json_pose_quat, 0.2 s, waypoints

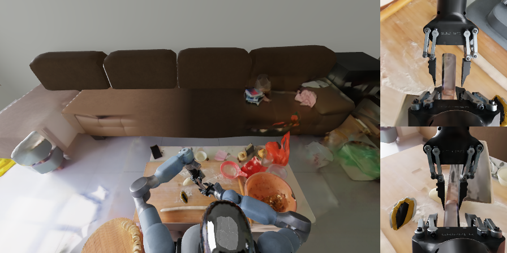R 440 34 113, 52 57 -64, 74 -68 0, 53. L 452 46 125, -29 -31 -91, -74 67 1, 27. Camera -63 75 1297, 69 4 -72, 2 -100 -3
{"right": {"position": [0.440, 0.034, 0.113], "rotation": [0.172, -0.829, -0.364, -0.388], "gripper": 0.053}, "left": {"position": [0.452, 0.046, 0.125], "rotation": [0.197, 0.395, -0.893, 0.084], "gripper": 0.027}}

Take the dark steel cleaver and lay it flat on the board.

{"right": {"rotation": [0.171, -0.828, -0.366, -0.389], "gripper": 0.000}, "left": {"rotation": [0.197, 0.392, -0.895, 0.085], "gripper": 0.000}}
